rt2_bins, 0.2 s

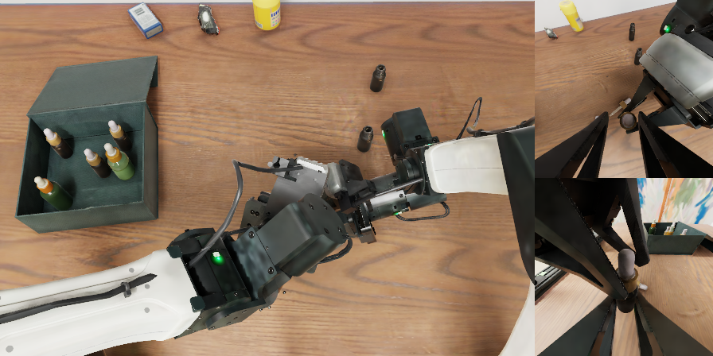R 245 -14 85, -22 93 -28, 97 22 -2, 22. L 245 -5 127, 71 -24 -67, -33 -94 -2, 39. Camera 6 -4 711, 44 7 -90, 5 -100 -5

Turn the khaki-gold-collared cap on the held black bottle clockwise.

0 128 128 128 128 128 128 226 128 128 127 128 128 128 149
